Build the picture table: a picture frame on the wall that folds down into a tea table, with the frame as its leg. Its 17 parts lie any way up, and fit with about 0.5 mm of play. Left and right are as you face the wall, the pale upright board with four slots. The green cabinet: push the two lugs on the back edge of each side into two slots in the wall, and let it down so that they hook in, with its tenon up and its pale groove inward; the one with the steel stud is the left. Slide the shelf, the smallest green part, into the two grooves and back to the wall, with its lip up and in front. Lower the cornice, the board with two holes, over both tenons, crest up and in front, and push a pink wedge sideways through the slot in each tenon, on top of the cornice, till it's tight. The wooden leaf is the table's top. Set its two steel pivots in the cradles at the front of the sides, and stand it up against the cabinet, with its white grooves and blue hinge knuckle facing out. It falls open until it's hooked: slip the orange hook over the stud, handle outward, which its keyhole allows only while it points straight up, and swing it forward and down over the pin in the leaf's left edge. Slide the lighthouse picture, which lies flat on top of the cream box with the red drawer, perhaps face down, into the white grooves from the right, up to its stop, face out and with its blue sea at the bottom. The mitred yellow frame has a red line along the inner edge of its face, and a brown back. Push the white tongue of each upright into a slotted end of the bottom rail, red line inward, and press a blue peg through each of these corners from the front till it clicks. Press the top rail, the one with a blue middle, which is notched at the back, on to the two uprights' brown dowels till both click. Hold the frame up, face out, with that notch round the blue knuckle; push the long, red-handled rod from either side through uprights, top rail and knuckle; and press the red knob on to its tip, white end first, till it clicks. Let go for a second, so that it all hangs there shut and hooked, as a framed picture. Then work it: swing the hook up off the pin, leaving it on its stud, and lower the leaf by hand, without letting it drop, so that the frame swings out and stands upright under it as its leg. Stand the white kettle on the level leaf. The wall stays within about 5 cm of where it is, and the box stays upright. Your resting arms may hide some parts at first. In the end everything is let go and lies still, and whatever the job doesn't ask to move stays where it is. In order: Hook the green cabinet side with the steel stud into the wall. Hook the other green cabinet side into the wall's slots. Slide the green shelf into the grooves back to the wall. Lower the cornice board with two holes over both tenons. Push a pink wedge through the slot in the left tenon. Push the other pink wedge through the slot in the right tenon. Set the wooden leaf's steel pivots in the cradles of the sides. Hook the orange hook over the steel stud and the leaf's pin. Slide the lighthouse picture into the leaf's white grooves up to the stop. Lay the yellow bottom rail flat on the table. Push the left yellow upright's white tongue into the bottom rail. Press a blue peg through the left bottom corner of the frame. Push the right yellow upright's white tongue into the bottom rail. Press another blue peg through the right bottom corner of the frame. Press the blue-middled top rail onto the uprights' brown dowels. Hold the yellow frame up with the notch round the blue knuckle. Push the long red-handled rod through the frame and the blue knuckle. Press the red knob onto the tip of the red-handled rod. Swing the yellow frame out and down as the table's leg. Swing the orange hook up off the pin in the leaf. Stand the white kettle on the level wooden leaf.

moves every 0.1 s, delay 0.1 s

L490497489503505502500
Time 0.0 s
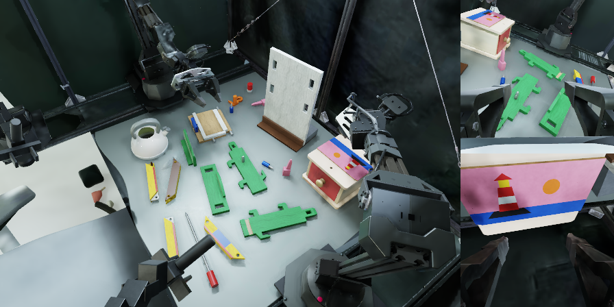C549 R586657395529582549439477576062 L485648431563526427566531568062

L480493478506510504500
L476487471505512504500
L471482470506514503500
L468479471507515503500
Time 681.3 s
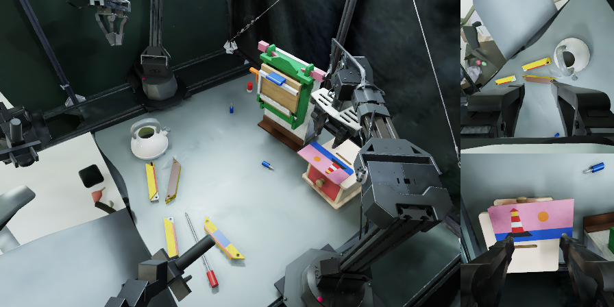C549 R559645387504600503445499584047 L419607442491588453489452413030

R465496471493492494500
R472503476491490490500
R482513480489488486500
R490520486487487483495
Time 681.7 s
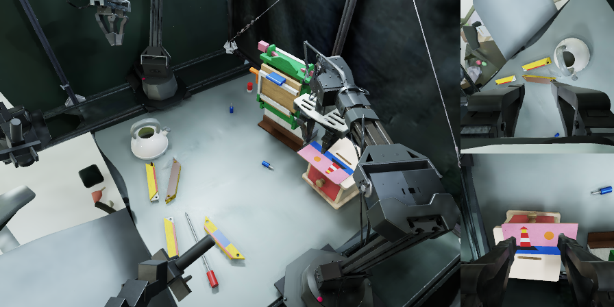C549 R551644379515599495439513578044 L419607442491588453489452413030

R493521489487486483495
R495521493487486482495
R497521495488486482500
R497520496488486482500
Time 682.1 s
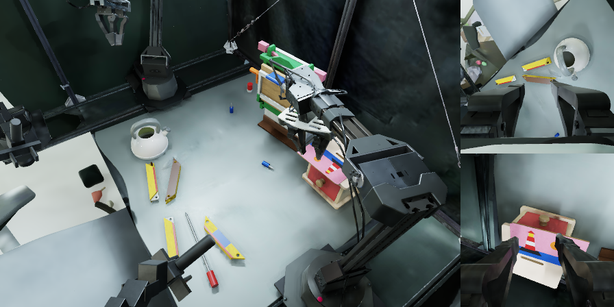C549 R550650377536592486433536565037 L419607442491588453489452413030

R498519498489486481500
R498517499489486481500
R498517500490485481500
R498515502490485481494
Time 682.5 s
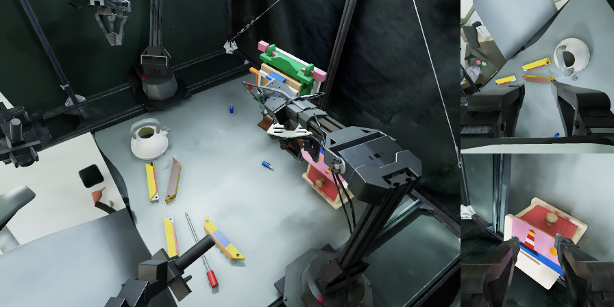C549 R550655378557580483435557551037 L419607442491588453489452413030

R497514503491484481494
R495512503491484481495
R494511504491483481500
R492510504492483481500
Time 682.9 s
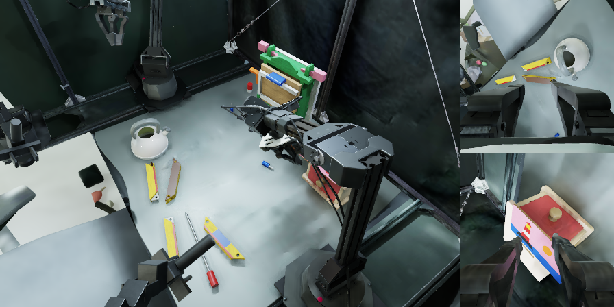C549 R549660381575565488442574534030 L419607442491588453489452413030

R491510505492483481500
R490508506493483481500
R489507506494483480500
R487507506495483480500
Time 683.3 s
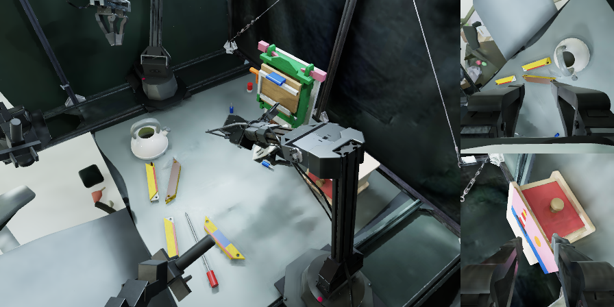C549 R547663384588547499455587519030 L419607442491588453489452413030

R486506507494482480500
R484506507495482481500
R483505507496482481500
R482506507496482481500
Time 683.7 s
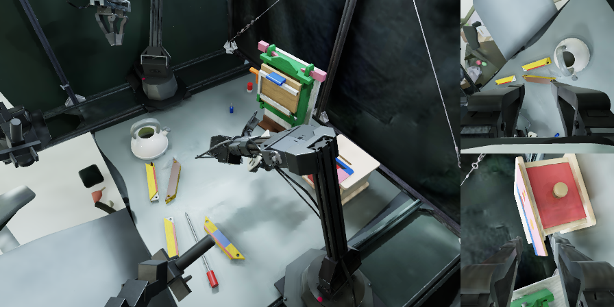C549 R542665388595527515471595508030 L419607442491588453489452413030

R482505508496481481500
R485505510497481481500
R487505511497481481500
R499504509498487487500
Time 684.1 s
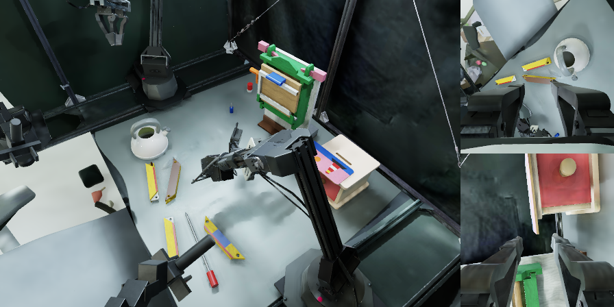C549 R538668393594508533490600502030 L419607442491588453489452413030

R508501507498492492500
R513500505499496496500
R515500504499498497500
R512499502499498498500
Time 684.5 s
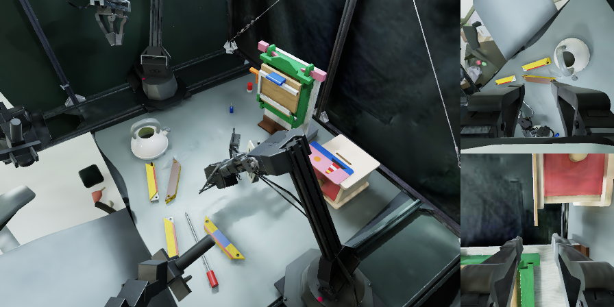C549 R541668396592503539496600500030 L419607442491588453489452413030

R510499501500498498500
R508498500
R507497500
R507497500500498498500
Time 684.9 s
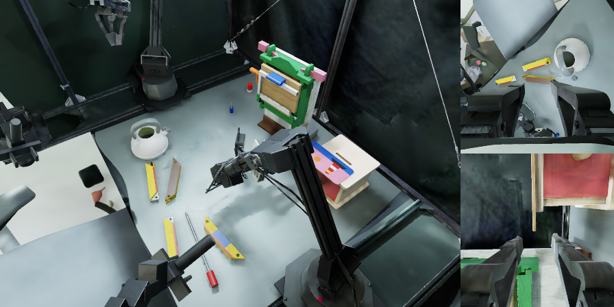C549 R544669397592503540497600500030 L419607442491588453489452413030

R507497500
R504497498
R502497497
R500496497
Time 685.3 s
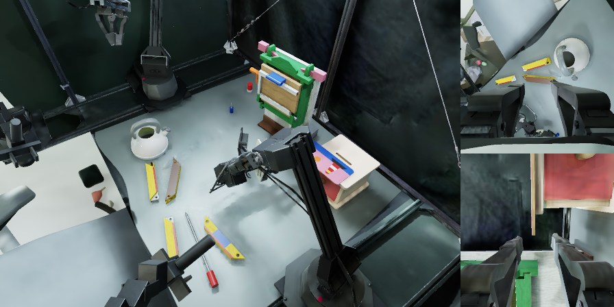C549 R546669398592502540498600499030 L419607442491588453489452413030

R499497496
R499496496
R500496496
R500496496
R500496496
R500496496
R500496496
R499496497
R499496498
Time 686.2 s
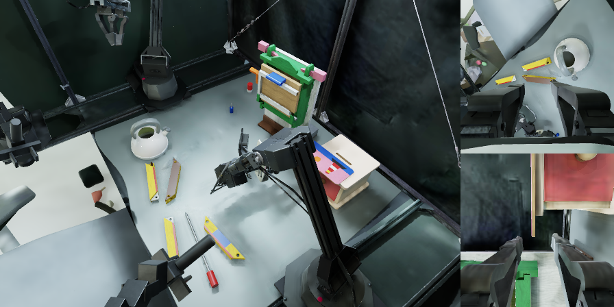C549 R546669398592502540499600499030 L419607442491588453489452413030

R499497498
R499497498
R499496498
R499496498
R506496501
R511497503
R514497503
R513497503
R509496502
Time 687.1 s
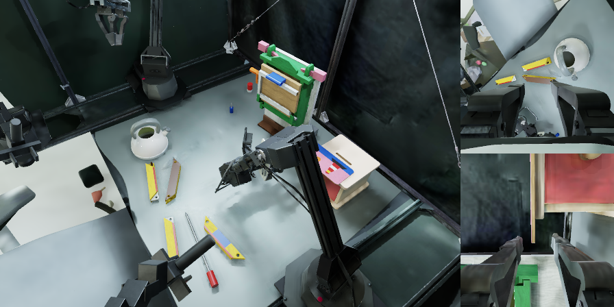C549 R550669400592502540499600499030 L419607442491588453489452413030

R508496502
R506496501
R506497501
R506497501
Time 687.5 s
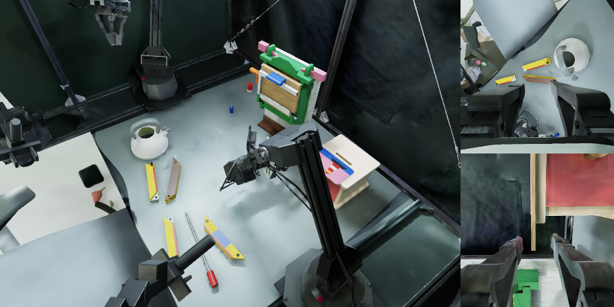C549 R553669401591502540499600499030 L419607442491588453489452413030

R506497501
R504497500
R501497499
R500497498
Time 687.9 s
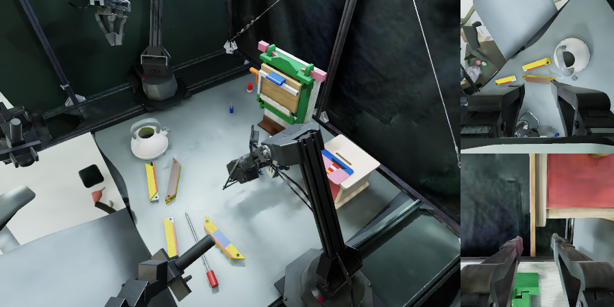C549 R554669402591502540499600499030 L419607442491588453489452413030

R499497498
R499497498
R500497498
R500497498
R499497498
R500497498
R500497498
R500497497
R500497498
R500497498
R499497498500499500470
R499497497500499500470
R499496498500499500484
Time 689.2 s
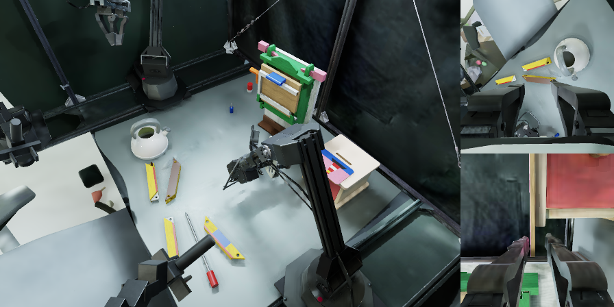C549 R555669402591501541499600500005 L419607442491588453489452413030

R500498497
R499499498
R499500497
R499499497
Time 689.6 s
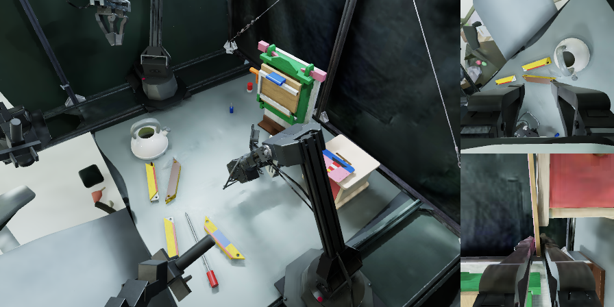C549 R555668402591502541498600500004 L419607442491588453489452413030

R500499497
R500499497
R500500497
R499500497
R499499498
R499499497
R500499498
R499500498
R500500498
R499499498
R499500498
R499499498
R499486498
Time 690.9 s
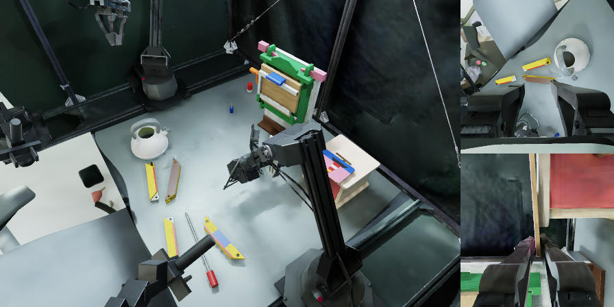C549 R555668402591502541498600500004 L419607442491588453489452413030

R499474498
R494468489
R490470479
R485482469500499500497
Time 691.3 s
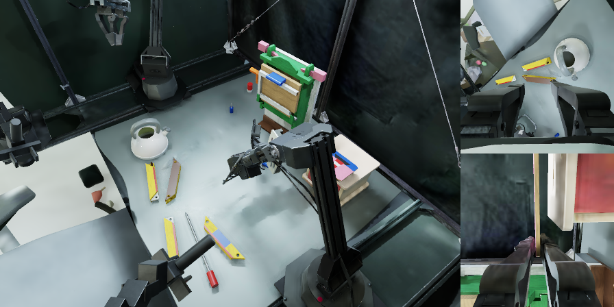C549 R554660399592502540498600499004 L419607442491588453489452413030

R482492463
R483499460500499501497
R487499470
R492499469501501502497
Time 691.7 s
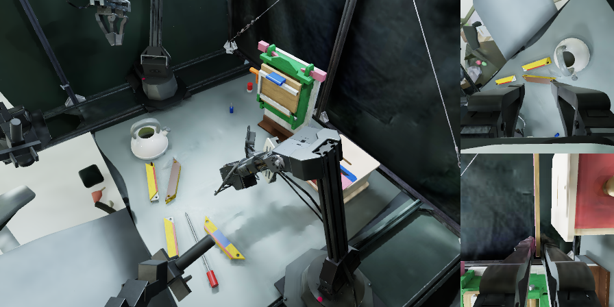C549 R549658387591504541496600499004 L419607442491588453489452413030

R498499464502504503497
R498499460502504504497
R503501461504508507497
R508503463506512510497
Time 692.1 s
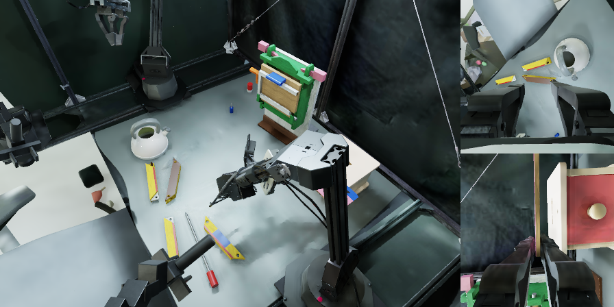C549 R549659374593508535490599503004 L419607442491588453489452413030

R512504471508515512497
R512504476508516513497
R512505480507517513497
R512506482508517513497
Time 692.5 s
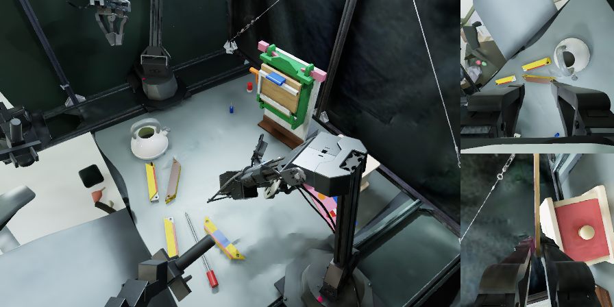C549 R553660365596521518476596516004 L419607442491588453489452413030

R509506485508517513497
R507506487509517513497
R505505490509517513497
R503506492509517513497
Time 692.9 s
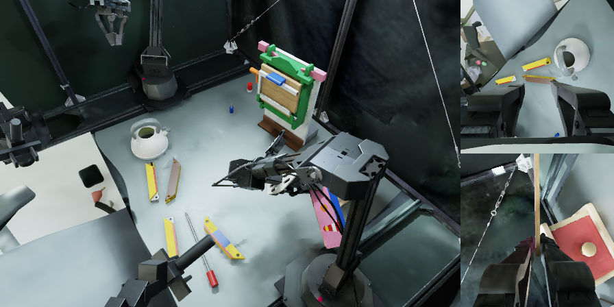C549 R557662360593536501466588532004 L419607442491588453489452413030

R500505494510517512497
R499504495510517512497
R498504496510517512497
R497503497511517512497
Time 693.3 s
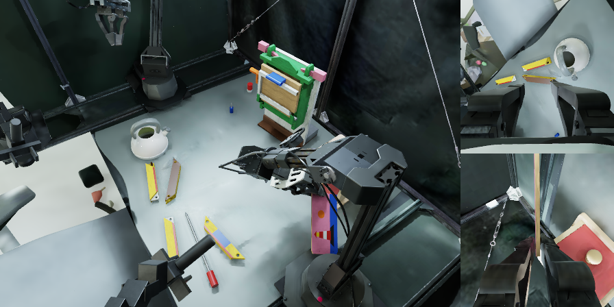C549 R557664357586550487463578550004 L419607442491588453489452413030

R496503500511517512497
R496502501511517512497
R494501502512518512497
R493502503512518512497
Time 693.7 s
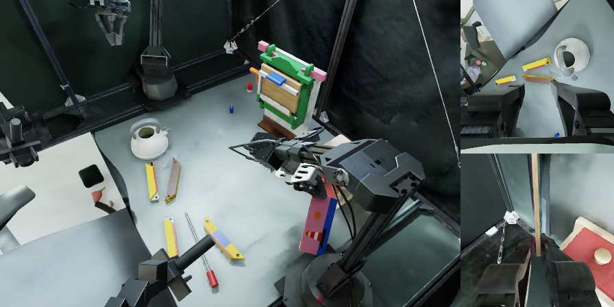C549 R558664356575562477466566567004 L419607442491588453489452413030

R491502504512518512497
R491501505512519512496
R492500506510516510496
R494499506507512507496
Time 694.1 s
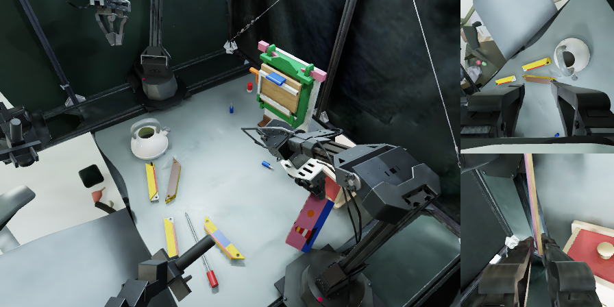C549 R556664356560575472474552582004 L419607442491588453489452413030

R495499506506509506497
R495498507506508506497
R495496509509512507497
R494495509510516509497
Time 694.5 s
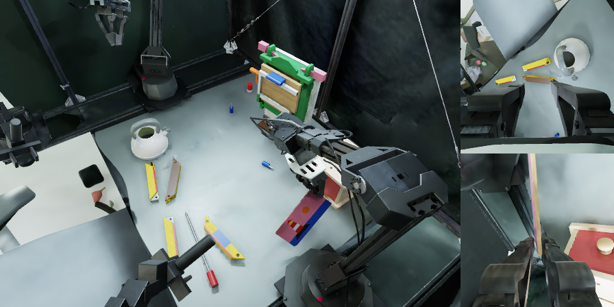C549 R555664357551581470481544588004 L419607442491588453489452413030

R494493511511517510497
R494492513511517510497
R494491514512518509497
R494491515512518509497
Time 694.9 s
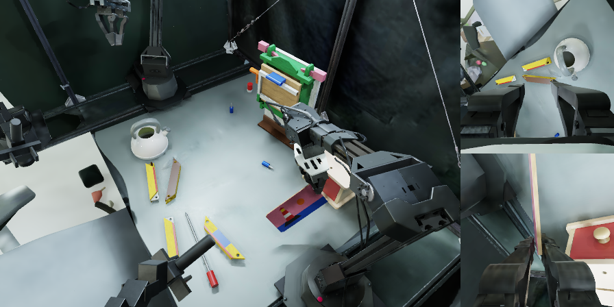C549 R553661360535590472498530595004 L419607442491588453489452413030

R495489515512518510497
R496487517512518510497
R497486518512518510497
R497485519512517510497
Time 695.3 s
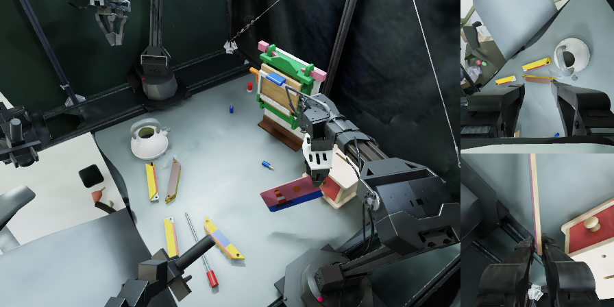C549 R552657363518596479518518597004 L419607442491588453489452413030

R497484519512517510497
R498483519512518509497
R500481521512518509497
R502480521512517510497
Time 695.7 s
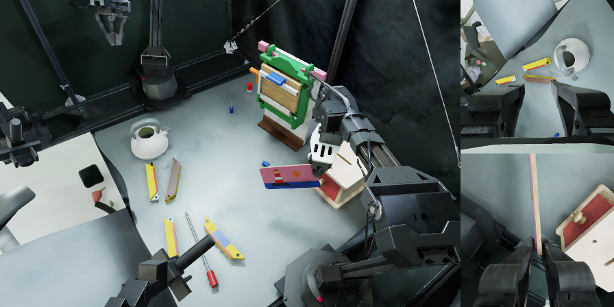C549 R552652368504599489538508592004 L419607442491588453489452413030

R504478522512517510497
R505477523512518510497
R503484517509511506497
R500491512505504503497
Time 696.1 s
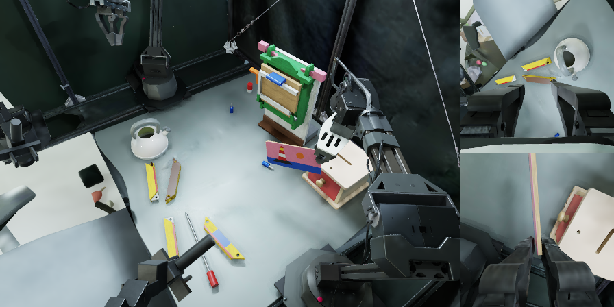C549 R555646373493600502556502583004 L419607442491588453489452413030

R498496508
R498497507
R499498506
R499498507
R499498507
R498497506
R499498506
R499498506
R498498506
R498498506
R499498506
R503489513505506504497
R507481520509512507497
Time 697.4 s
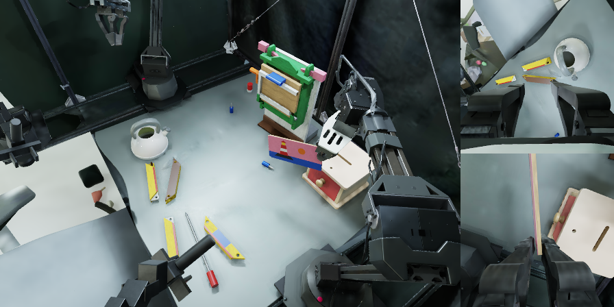C549 R554645374491600504558501582004 L419607442491588453489452413030

R518479527511515507497
R524481530510514507497
R522486527508510505497
R521496523505505503497
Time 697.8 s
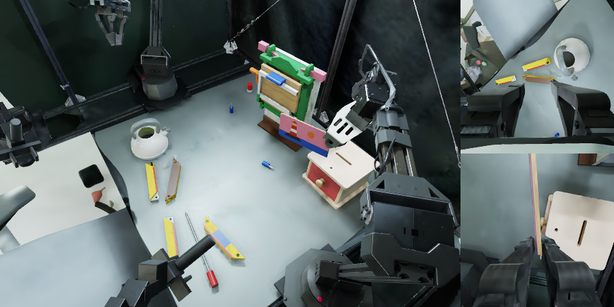C549 R562638381486597518572498569004 L419607442491588453489452413030

R518501520503500502497
R517503518
R515503516
R513502514
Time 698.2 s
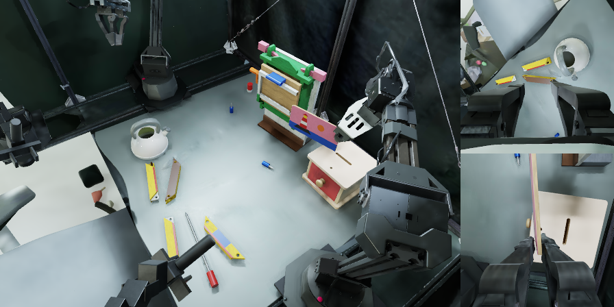C549 R567639385484597519573498569004 L419607442491588453489452413030

R510502513
R509501512
R509501511
R508501511
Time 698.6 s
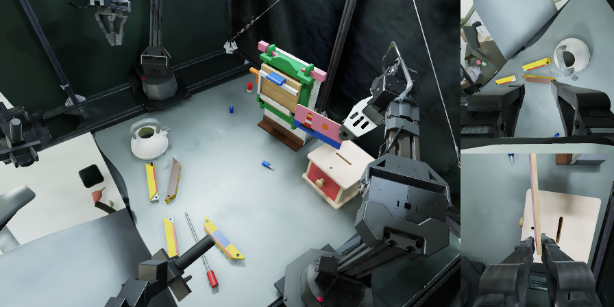C549 R570640387484597519573498569004 L419607442491588453489452413030

R509501512
R507501511
R504500509
R502499508
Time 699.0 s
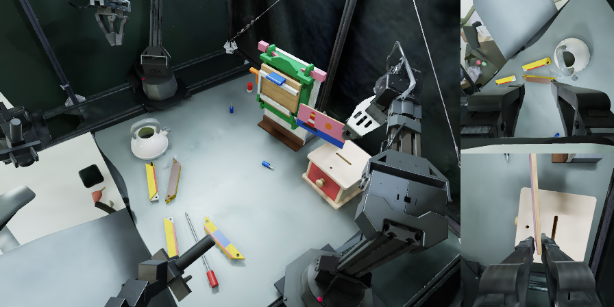C549 R572641388484597519573498568004 L419607442491588453489452413030

R501499507
R501499507
R501499507
R501499507
R501499507
R501499507
R501499507
R501499507
R501499507
R501499507
R501499507
R501500507
R499499509502500500497
R497498512505501500497
R495499511505501500497
R493499511505500500497
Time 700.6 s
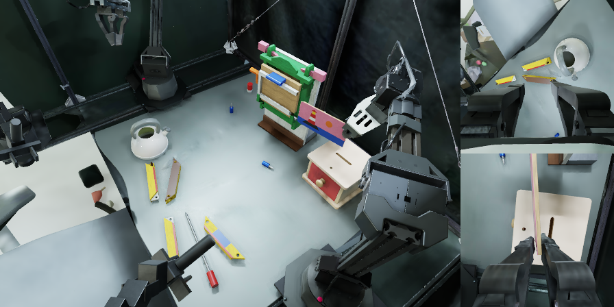C549 R573640390485596523574495567004 L419607442491588453489452413030

R491501510504500500497
R491501510504500500497
R492501507503499500497
R494501505
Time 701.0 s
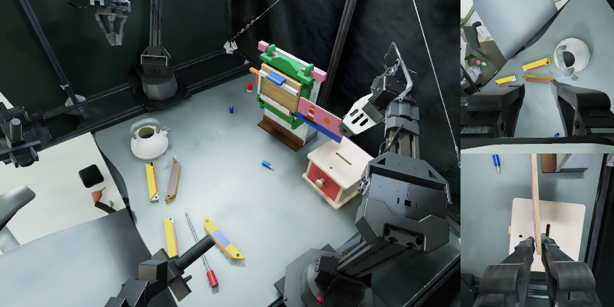C549 R571640392486595527575492565004 L419607442491588453489452413030

R495501504
R496501504
R496501504
R497501503
R496501503
R497502503
R497501503
R498502503
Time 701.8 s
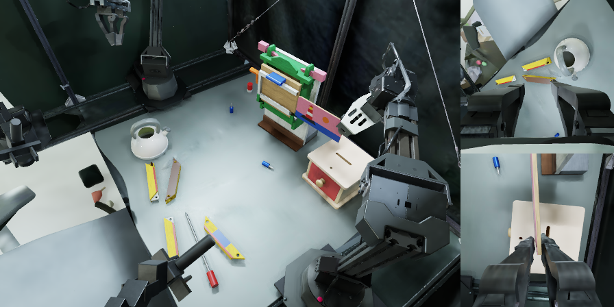C549 R570640392486595528575492565004 L419607442491588453489452413030

R498502503
R498501503
R498502502
R498502503
R498502503
R498501503
R498502503
R497501503
R495502505
R494502507
R492502508500498501497
R492503508
R493502510
R493501511501498501497
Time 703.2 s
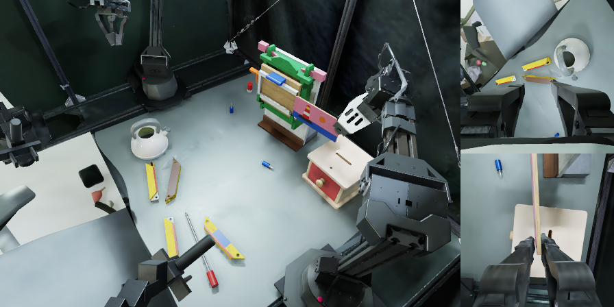C549 R568641393485595527575493566004 L419607442491588453489452413030

R495499510
R497499508
R498498507
R499499506
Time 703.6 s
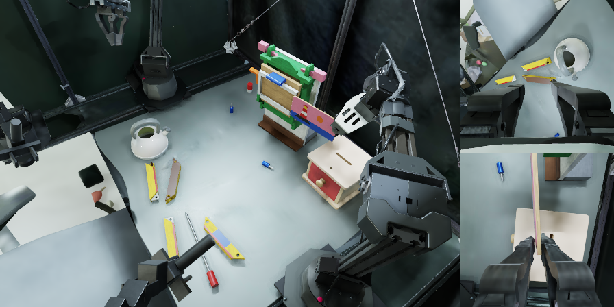C549 R567641394484595528574493566004 L419607442491588453489452413030

R499498506
R499499506
R499498506
R499498507
R499499506
R499498506
R499499506
R499499506
R499498506
R498498506
R499498506
R501499503
R503499501
R504499501
R505498499
R506499497
R506499498
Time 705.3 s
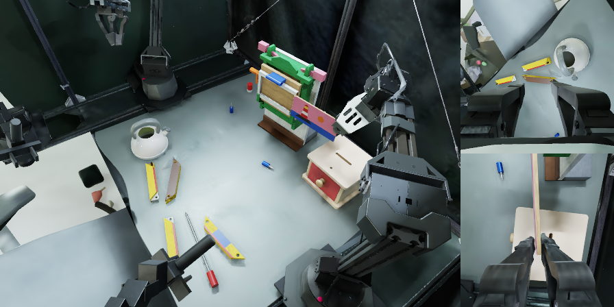C549 R568641393484595528574492567004 L419607442491588453489452413030

R506501499
R507501499
R505501500
R503501501
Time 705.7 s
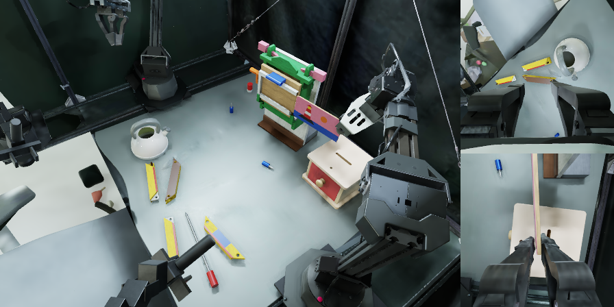C549 R570640393485595528574492567004 L419607442491588453489452413030

hold
hold
hold
hold
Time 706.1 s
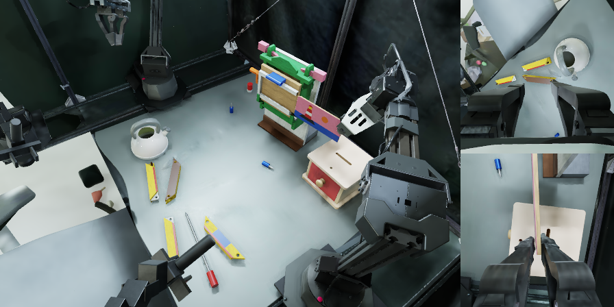C549 R570640393484595528574492567004 L419607442491588453489452413030

hold
hold
hold
hold
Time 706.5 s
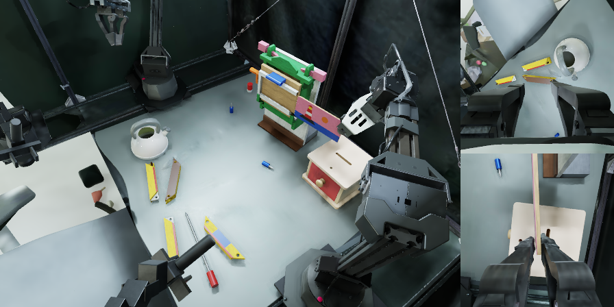C549 R570641393484595528574493567004 L419607442491588453489452413030

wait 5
R499498501499501500497
R499497503498502499497
R498495504498502499497
R496495505498501498497
R495495506
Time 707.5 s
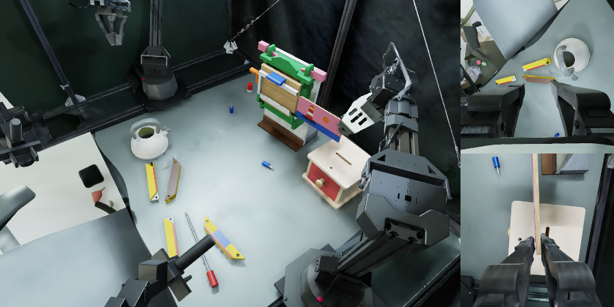C549 R571641393486596526576494565004 L419607442491588453489452413030

R493496506
R493497506
R494497506
R495497505
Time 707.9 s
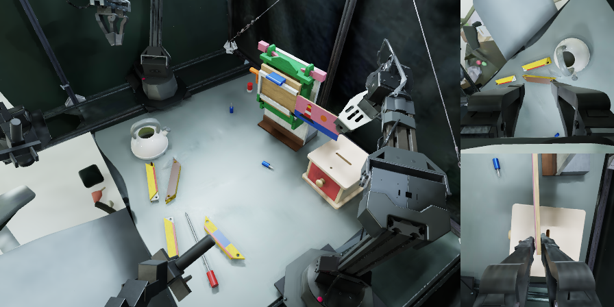C549 R569641395486596525575494565004 L419607442491588453489452413030

R497496504
R497496503
R497497502
R497497502
R498496502
R497496502
R497497502
R497496502
R498497502
R498497502
R497497502
R498497502
R497497502
R498497502
R497496502
R497496502
R495497504
R494497505
R493496506
